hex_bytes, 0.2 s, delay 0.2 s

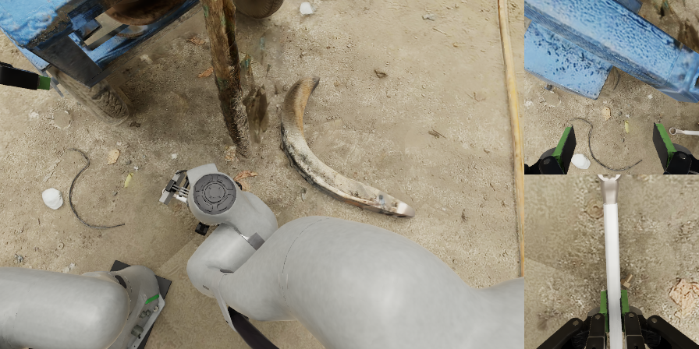R -140 776 156, -19 98 11, 40 -2 92, 15. L -438 447 345, 15 88 46, 95 -1 -31, 88. Camera 838, 0 95 32, 100 0 0

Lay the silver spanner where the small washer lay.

8D08C985C80A7D0807FEC800800800800800800000
